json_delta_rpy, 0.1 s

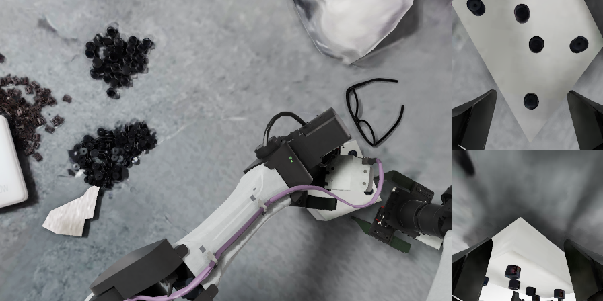R 448 -386 24, 13 1 -99, -98 13 -13, 86. L 450 -222 47, 11 -74 -66, -99 -15 0, 86. Camera 285 110 749, 21 -22 -95, 29 -92 28

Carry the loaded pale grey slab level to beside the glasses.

{"right": {"position": {"x": -0.4, "y": -3.5, "z": 20.1}, "rotation": {"roll": -0.9, "pitch": -0.9, "yaw": 0.1}, "grip": 1.00}, "left": {"position": {"x": -0.1, "y": 4.5, "z": 16.0}, "rotation": {"roll": 0.1, "pitch": -0.1, "yaw": 0.0}, "grip": 1.00}}
